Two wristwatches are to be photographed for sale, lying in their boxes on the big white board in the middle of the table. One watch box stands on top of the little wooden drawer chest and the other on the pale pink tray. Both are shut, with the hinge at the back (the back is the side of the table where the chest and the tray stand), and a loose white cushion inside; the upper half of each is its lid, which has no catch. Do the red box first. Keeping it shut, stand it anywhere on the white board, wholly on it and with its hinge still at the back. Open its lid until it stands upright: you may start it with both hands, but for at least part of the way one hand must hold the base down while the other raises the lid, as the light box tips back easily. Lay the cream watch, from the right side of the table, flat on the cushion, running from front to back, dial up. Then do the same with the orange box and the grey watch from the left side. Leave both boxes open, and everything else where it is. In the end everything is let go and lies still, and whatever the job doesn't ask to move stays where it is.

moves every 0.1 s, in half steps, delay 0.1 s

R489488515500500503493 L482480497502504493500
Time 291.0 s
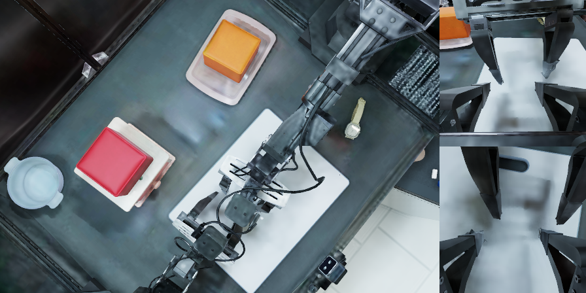C585 R508698235475586455585497448061 L502695235555540573420498561061

R475476529499502506493 L464460494503506487500
R454452548499504511483 L434422495509508477500
R440430560497504515487 L414398496513508471500
R434422568498504517480 L403388492517508470494
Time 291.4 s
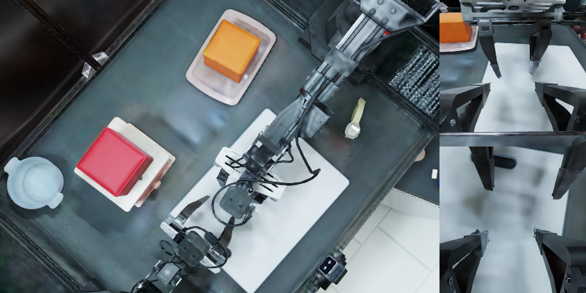C585 R505697239473586456585499447049 L498690233560536571423504564061

R432422572498504517486 L403388490521508472494
R432426569500504518479 L403394487523504478493
R433428566500504518485 L400400486526502484500
R429428562500504518484 L394408492527496495494
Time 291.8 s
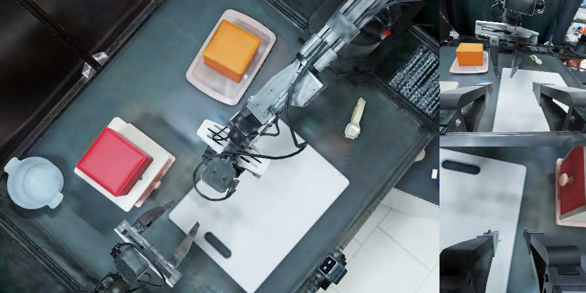C585 R492685253463583457583509445021 L479669231568514572427513567054

R426426558500506518491 L385418496528490505500
R408420553499506521493 L377444508517484517500
R397414549500504526500 L367466522508478525500
R382414543502504527500 L367500540487482529500
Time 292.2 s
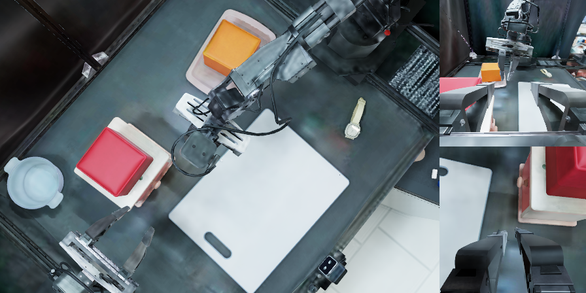C585 R479676264455580460581518444003 L459656231563506578422503563049

R373418538503502526500 L369524552470488530500
R387436526505500522500 L391534547465496524500
R402444519503500519500 L408532543467500520500
R440462509502502512500 L445516528481502511500
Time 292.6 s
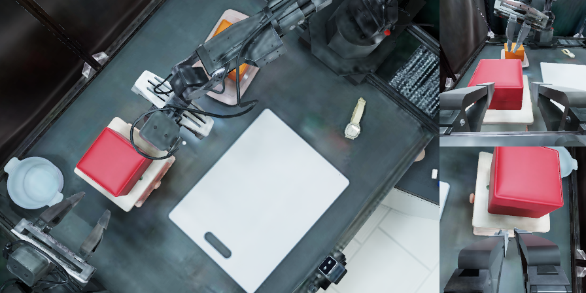C585 R460666270445574463578530445001 L439659237556528578418501558049

R470474501498502507500 L470502517492500506500
R486482496 L486494511
R489482496 L488492510
R489480496 L488492510
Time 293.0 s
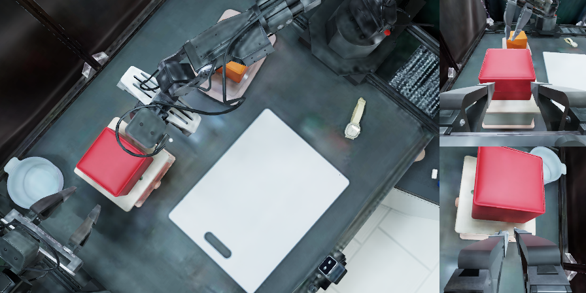C585 R456664271443574464577533445001 L435662239556535575419502559049

R489480496 L489490512
R493486498 L491494508
R494490499 L494496505
R497496500 L495500504
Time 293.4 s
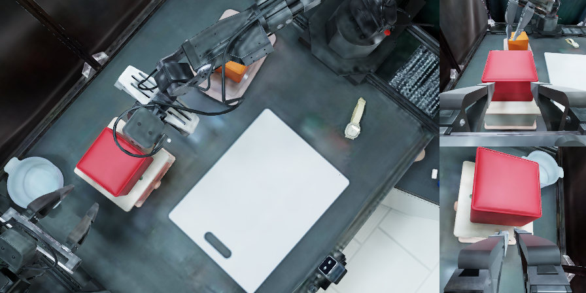C585 R455662271442572463576533444001 L434661240555535576419502558049

R497496500
R498496501
hold
hold
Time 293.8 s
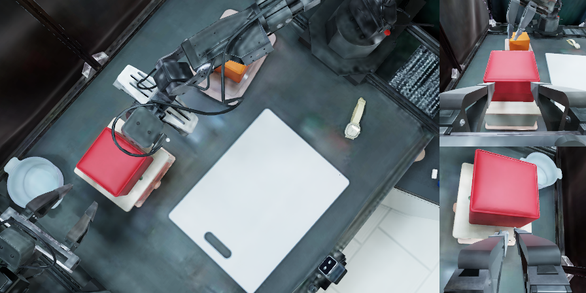C585 R455662271441572463576533444001 L434661240555535576418502558049

hold
R500518500 L500518500
R500536500 L501536502
R503566500 L505562503
R504588499 L510580502
R503584495 L515578503
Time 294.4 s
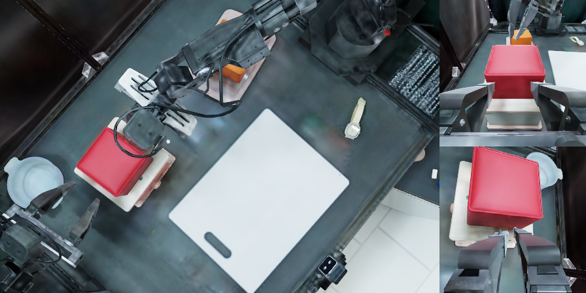C585 R453666270440570462575534444001 L433667242554534577418500557049

R501572492 L519566505
R503556487 L521550503
R504550489 L518542500
R508534494 L515526496
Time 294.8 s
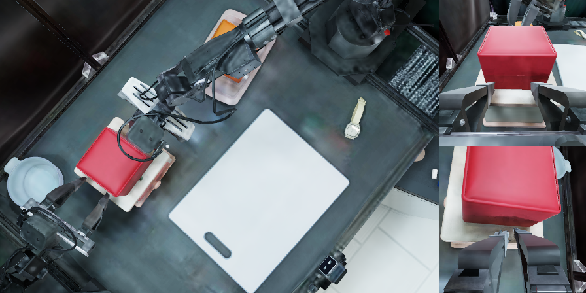C585 R451676270440571463575534443001 L434677244554534577418501557049

R512524495 L512514493
R515516496 L512508490
R515518496 L512506490
R515518496 L512506490
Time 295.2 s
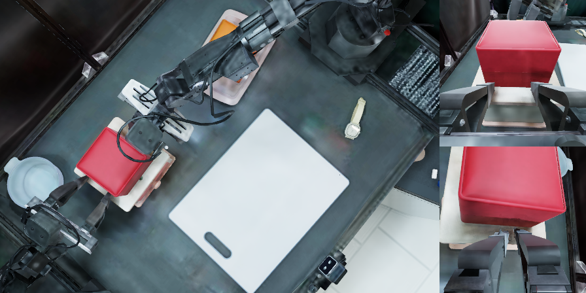C585 R451677269440571463575534443001 L434679244554534577417502556049

R515516496 L512506490
R511510494 L509504492
R507506496 L506502495
R504504499 L505500496
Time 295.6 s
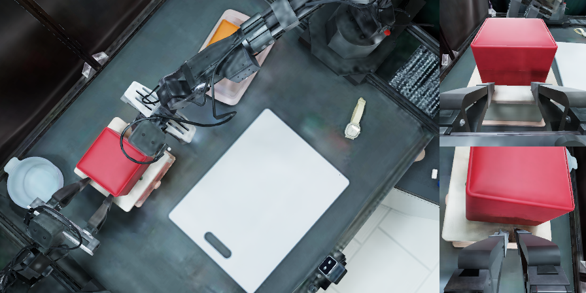C585 R452679269441571463576533444001 L435680243554535576418502557049

hold
hold
hold
hold
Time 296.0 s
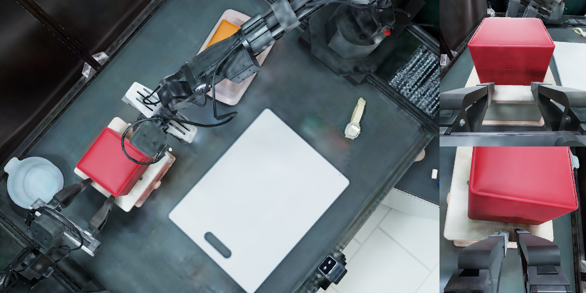C585 R453679269441572463576533444001 L436680243555535576418502558049

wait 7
R497500497 L501498504
R497500497
hold
R497496500
R490498488 L504500515
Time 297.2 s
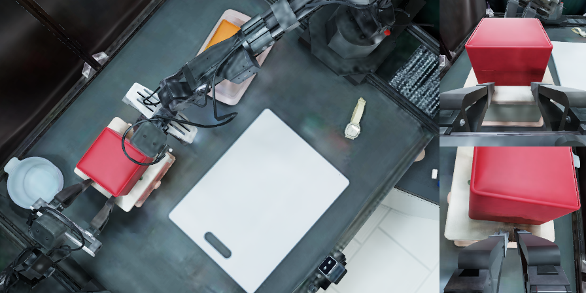C585 R453680269441572463576533444001 L437680243555535576419502558049

R489498486 L506498516
R487494485 L507498515
R490490485 L503498513
R491490486 L505498512
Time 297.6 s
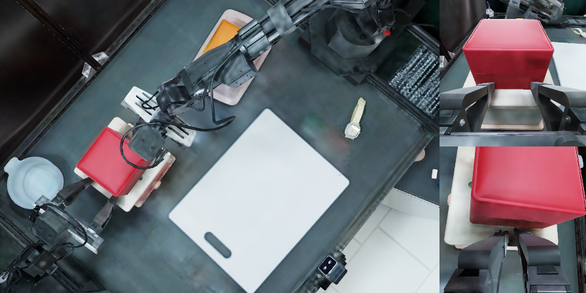C585 R452681267442573463576533444001 L438680244555535576419502558049

R493490485 L505498512
R492488484 L507496512
R492484478 L509494514
R494474477 L510486512
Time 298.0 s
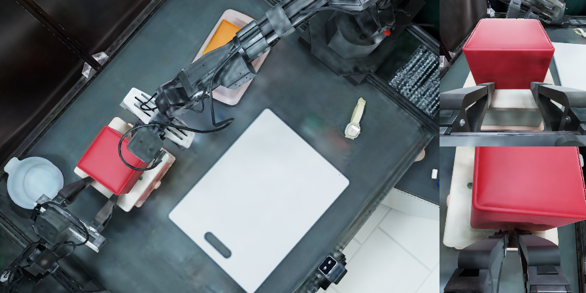C585 R452681267442573464576533444001 L438680245554535576418502557049

R494464474 L509480511
R494448471497498505500 L508466509
R494432468495498507500 L510454509504504499500
R493418464496496508500 L512448511506506501500
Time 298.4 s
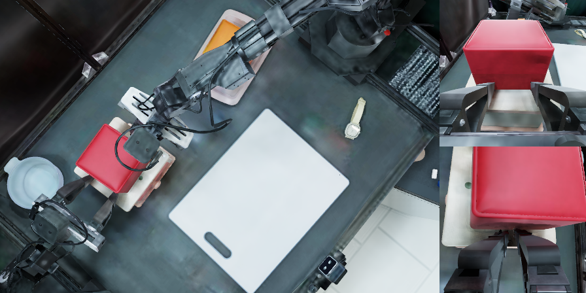C585 R452680267444575466576532443001 L438678245553536576417504556049

R493406464495494509505 L515446511506506501500
R494404461493494511505 L516450513506506501500
R495402460490494513500 L517456512506506501500
R495418460490494513500 L517468512506506501500
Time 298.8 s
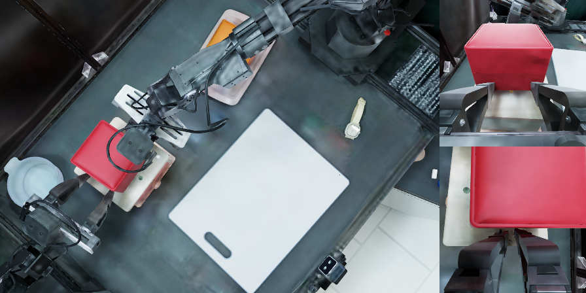C585 R451676268446578469577531444001 L438672246553536577417503556049

R497426459489494515500 L519476510506506501500
R497430459489494515500 L519482510503506500500
R497432459489494515500 L520482512504508499500
R497434456489494515500 L522482511504508499500
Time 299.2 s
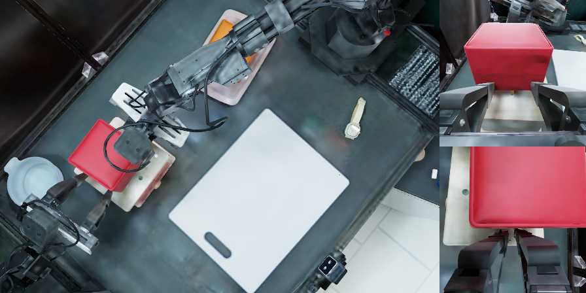C585 R451674268446578469577531444001 L437670246553536577417503556049

R497434456489494515500 L519484510504506499500
R497434456489494515500 L519484510504506499500
R497434456489494515500 L519482510504506499500
R497434456489494515500 L520482509504506499500
R497434456489494515500 L519482510506506498500
R497434456489494515500 L520484509506506498500
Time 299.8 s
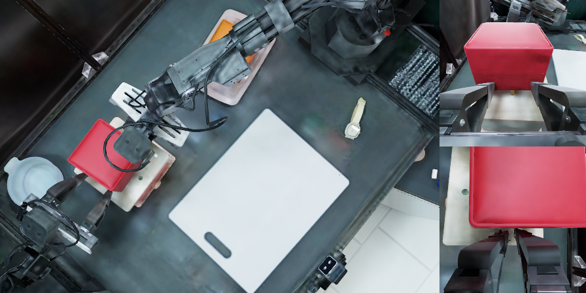C585 R451674268446578469577531444001 L437670246552537577417502555049

R497434456489494515500 L520484509504506499500
R514436452489494515500 L536484506503508497500
R533438449489496515500 L554484502503508497500
R556442443489496515500 L577484496506510498500
R576448435489492515500 L593492487503510497500
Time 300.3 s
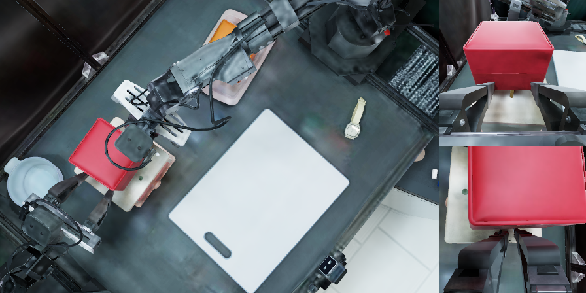C585 R453672269444577470575532442001 L439669246552536578416501555049

R582454432489490512500 L597492485503512497500
R579454435490492513500 L594492485502512496500
R574454436490492513500 L588492484503510497500
R571454438490490513500 L584492485503510497500
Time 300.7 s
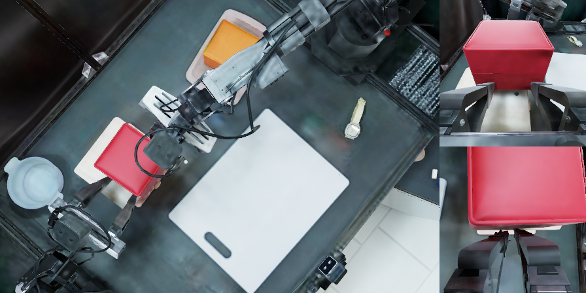C585 R465672266444578471574532441001 L451670244553536577418501557049

R565456441489490515500 L578494485503510497500
R562458443489490515500 L574494483502508496500
R556458443489490515500 L568496482500508497500
R553462445489490512500 L564496483500508497500
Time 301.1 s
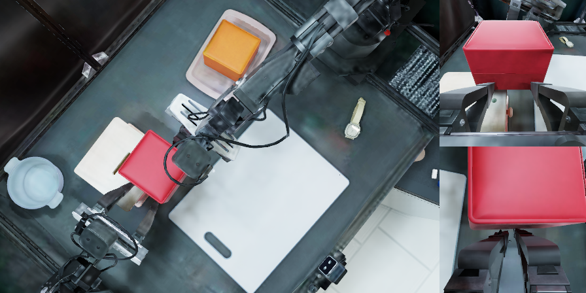C585 R476673263443577472573532440001 L462670241555536575419501559049

R547464448489490512500 L557500484502506499500
R543466449490492513500 L553502485503506497500
R539470450492492512500 L550504485500506497500
R536470452492490512500 L545504486
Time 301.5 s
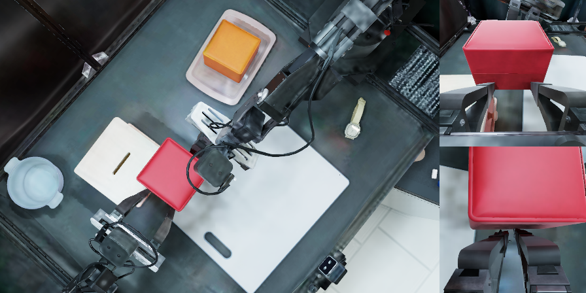C585 R484674259442577472573532439001 L469671238557536574420501560049

R534472453491490510500 L543504486
R531472453491490510500 L541504487
R527476451491492510500 L538508484
R526480450492492509500 L536512483
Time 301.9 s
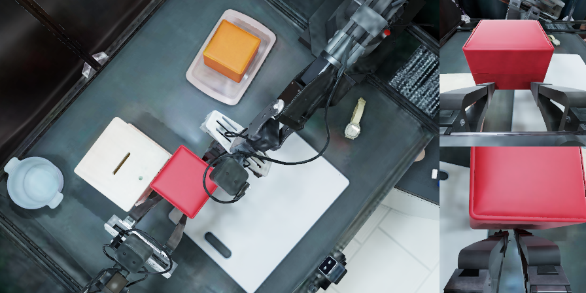C585 R490675256442576471573532439001 L475673235558536573421501561049

R525490448492492509500 L535514479
R521498447494492508500 L532518476503502497500
R522512442494492508500 L532518473505504496500
R521518441495494507500 L531520472505504496500
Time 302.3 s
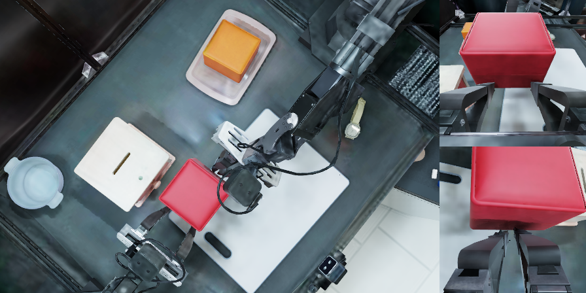C585 R495677251441575470572533439001 L480678229558538572422501562049

R521526438497494505500 L533520470
R520528437497494505500 L536522468
R519526435497496505500 L534524469500500500500
R515520433495496507500 L531526469495500504500
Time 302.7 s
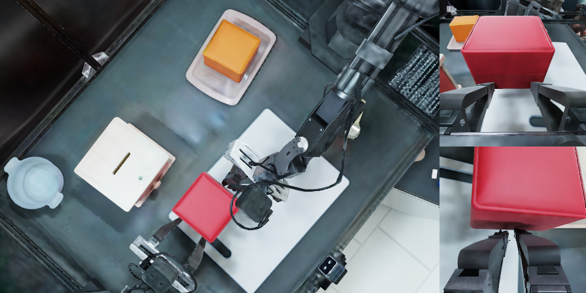C585 R500685243441575470572533439001 L485684222559538571423501564049

R512516433495496507500 L533526470492500506500
R508514431495496507500 L533524470492500506500
R511516431495498507500 L535524471491500508500
R512516433495498507500 L538522477491500508500
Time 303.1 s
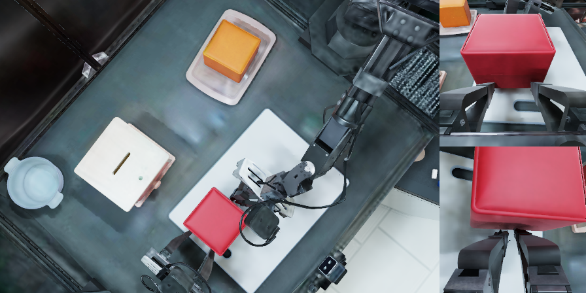C585 R504693235441575471572532439001 L489691214558546567424501565049

R505506444495498507500 L534512488494500505500
R498502450496496508500 L532510497
R491498455494496508500 L527510504500498497500
R491496458494496508500 L528506508502498496500
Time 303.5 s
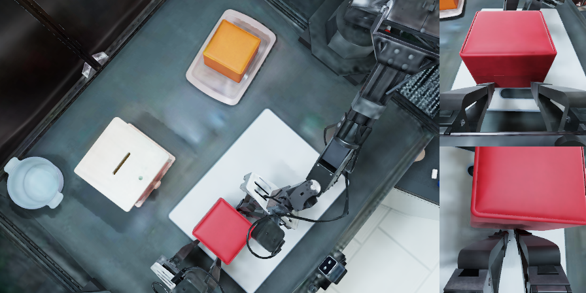C585 R508700229441576472571533438001 L492697209555554563425500566049

R488490461494496508500 L526500512503498495500
R487482462494496508500 L524494514505498493500
R485478466494496508500 L522490518506498492500
R485478466492496509500 L524488519506498492500
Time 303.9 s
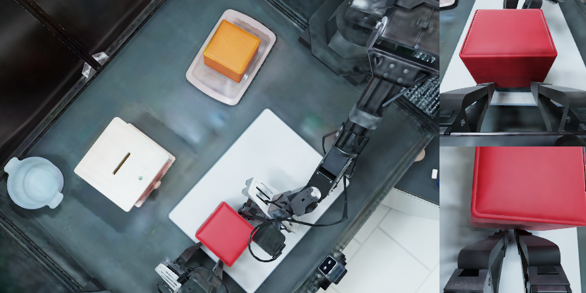C585 R509705227441576473571533438001 L493702207555557562425500566049

R484480469492496509500 L524488519506496492500
R483478467492494509500 L524490519506496492500
R483474467492494506500 L524486519506496492500
R482470468492496506500 L521482522506496492500
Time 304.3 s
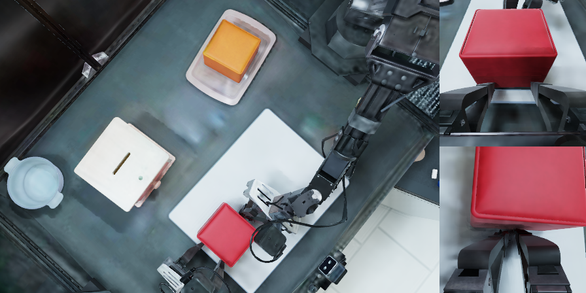C585 R510707227440575473571534438002 L493704206554558561425500566049

R483468470492496506500 L522478523508498491500
R486468470491494508500 L522476523508498491500
R485468473492494506500 L522472523508498491500
R483466473494494508500 L520472525508498491500
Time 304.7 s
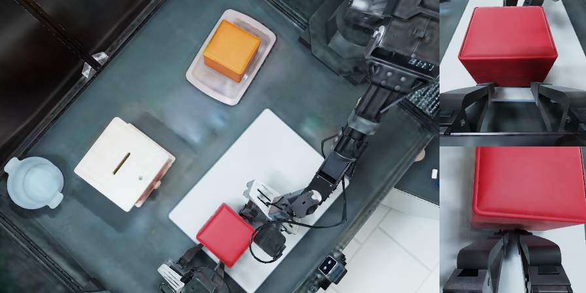C585 R510707226440575472571533438002 L493705206553558561425500566049

R485468473494494508500 L522472523508498491500
R485468473492494506500 L522472526508498491500
R482468476494494508500 L520472525508498491500
R484468474494494508500 L522472523508498491500
R485468473494494508500 L522472526508498491500
R484468474494494508500 L522472526508498491500
R482468476494494508500 L520472525508498491500
R482468476492496506500 L519472526508498491500
R484468477492496506500 L520472527509496490500
R485468476492494506500 L522472526509498490500
R485468476494494508500 L519472526508498491500
R484472477494496508500 L522476526508496491500
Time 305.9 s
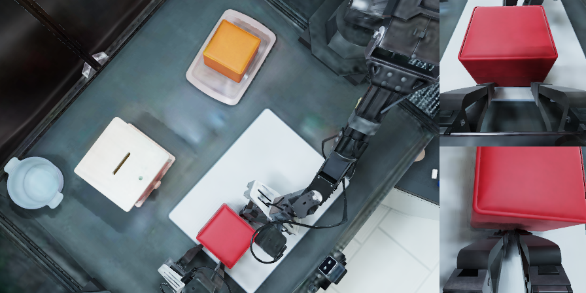C585 R510707226440575472571533438002 L494705205554559561425500566049

R482476478495496507500 L519482526508496491500
R485480479495494507500 L519486526508496491500
R500500500500500500500 L500500500500500500500
R500500500 L500500500
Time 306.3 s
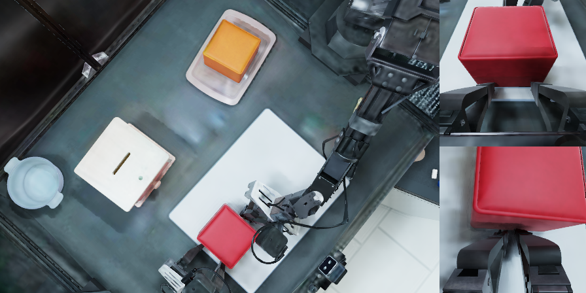C585 R510707226440575472571533438002 L494705205554558561425500566049

R500498500 L500498500
R497498503 L504494502
R495498504 L504496502
R495498504 L504496502
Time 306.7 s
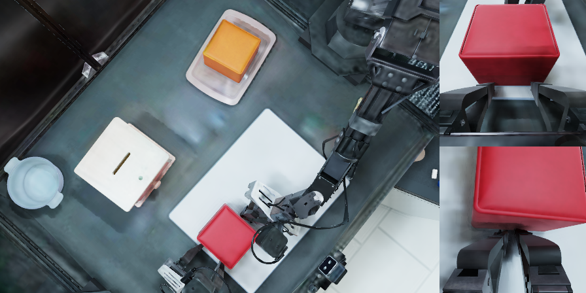C585 R511707225440575472571533437002 L493705205553559561425500566049

R497498503 L504496502
R505492506504500505500 L502490490503502497491
R516484510505498509500 L501484479503500497491
R524474504507498512500 L505478475503500497480
R524462491506498513500 L508476475502500499484
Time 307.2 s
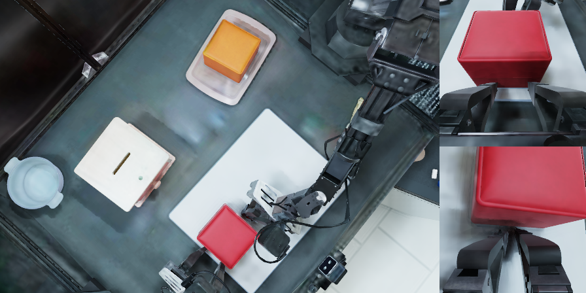C585 R512707227439574473570536439002 L495703204555557562425501566038

R520454486506498516500 L508476478500498497476
R516448479504498517500 L512476480500498497484
R512444474501496517500 L518476485500498497480
R511450473502496514500 L519478489500500497488
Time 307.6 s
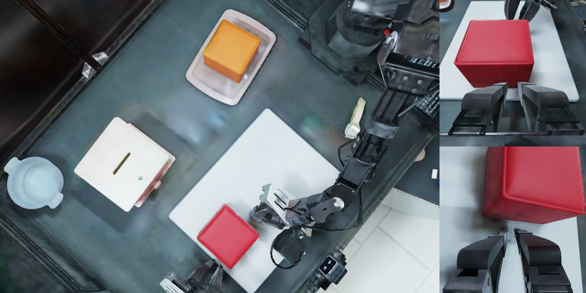C585 R516704226433571477568545442002 L496699200555555563425500566008

R498458473498498510500 L517486499
R490466475497500505500 L516494507
R484476477 L516498513
R482484478 L514500517
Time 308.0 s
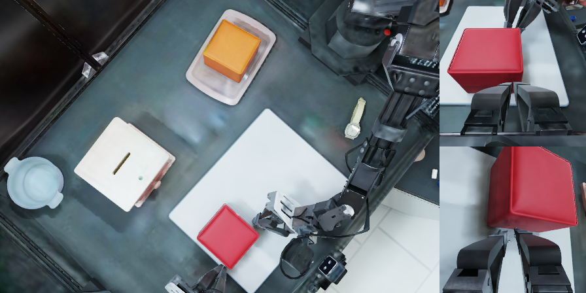C585 R517699222431568476567548443002 L500696199556554562425502566000

R484492487 L506502513
R486492493 L502502512
R486484493496500498500 L502494512
R485474494495500497500 L502488512
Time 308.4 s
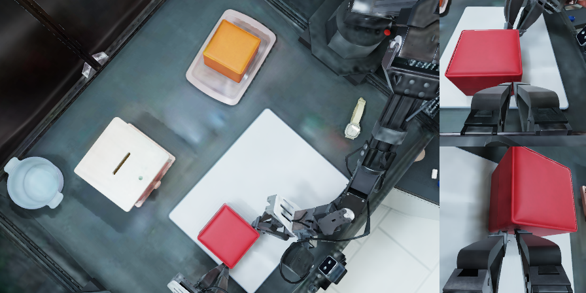C585 R516699221431568476567548443002 L500696200556555562426501567000

R485464494487500490500 L500478513
R482452494479502484500 L500470513
R480440498474502478500 L499464514502496496500
R477436504470502473500 L497458518502494496500
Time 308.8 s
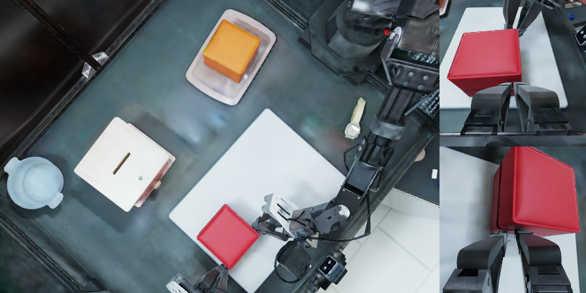C585 R517697220437572472571539441002 L500694200556556561426500567000

R474432506464502470500 L494454521502494496500
R471430509463502468500 L492454522499496496500
R469434510462502467500 L489456525499496496500
R466436512461504465500 L488458526500496497500
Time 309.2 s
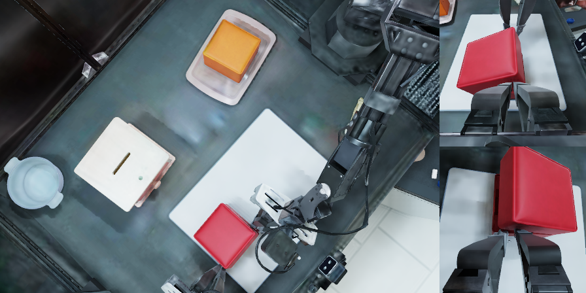C585 R515691221452578460576514437002 L498688201556556561426500567000

R466442512462506467500 L488464526
R463444512462508469500 L489468525
R466452510468508477500 L491474520
R468458506474508485500 L497482515
